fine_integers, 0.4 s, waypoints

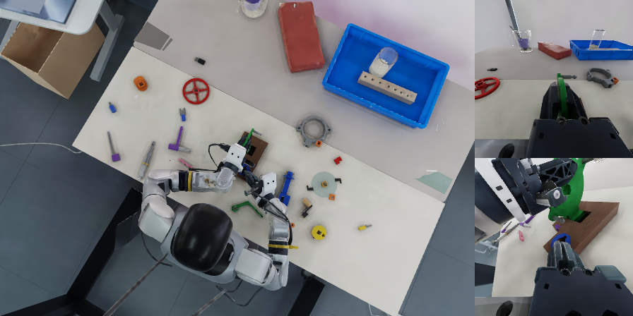R 247 -16 35, 49 81 -31, 68 -58 -45, 0. L 346 21 100, 98 -6 -19, -7 -100 0, 6. Camera 49 -72 1468, 16 7 -98, 40 -91 0
24669,-1637,3524,-19670,-5345,-10747,0,34593,2148,9951,23867,-778,19771,610

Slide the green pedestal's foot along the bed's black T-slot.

24150,-1692,2529,-19957,-5338,-10347,0,34491,1884,9951,23870,-934,19650,0
